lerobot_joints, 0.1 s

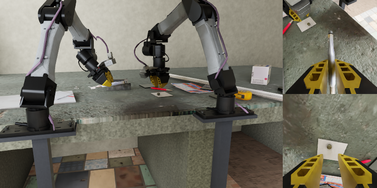R joints 23 114 84 -61 0 -88, 338 -169 53, -1 0 -100, 94 35 -1, 35. L joints -20 122 91 -64 45 100, 320 69 76, -31 -64 -71, -89 46 -3, 15. Camera -671 154 265, 95 -22 -24, -23 -97 0
{"right_j1.pos": 22.8, "right_j2.pos": 113.8, "right_j3.pos": 84.3, "right_j4.pos": -61.2, "right_j5.pos": -0.1, "right_j6.pos": -88.0, "right_grip.pos": 37, "left_j1.pos": -20.1, "left_j2.pos": 122.5, "left_j3.pos": 91.1, "left_j4.pos": -64.5, "left_j5.pos": 45.0, "left_j6.pos": 100.4, "left_grip.pos": 15}

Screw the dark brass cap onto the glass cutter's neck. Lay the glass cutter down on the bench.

{"right_j1.pos": 23.2, "right_j2.pos": 114.6, "right_j3.pos": 82.9, "right_j4.pos": -59.3, "right_j5.pos": -0.2, "right_j6.pos": -87.7, "right_grip.pos": 38, "left_j1.pos": -20.1, "left_j2.pos": 122.4, "left_j3.pos": 91.1, "left_j4.pos": -64.4, "left_j5.pos": 45.0, "left_j6.pos": 100.4, "left_grip.pos": 0}
